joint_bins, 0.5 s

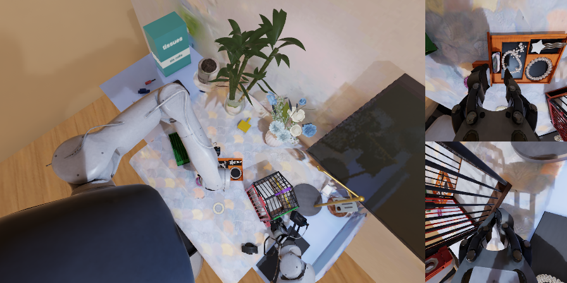R joints -21 -53 -8 -64 12 -17 27, 491 -109 17, 24 67 -70, 50 -71 -50, 0. L joints 3 -62 32 -101 -139 28 69, 335 194 33, 12 30 -94, 90 -43 -2, 31. Camera 230 -11 1020, 15 33 -93, 91 -41 0

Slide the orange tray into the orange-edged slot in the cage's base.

128 128 128 128 128 128 128 0 122 131 114 179 136 185 67 110
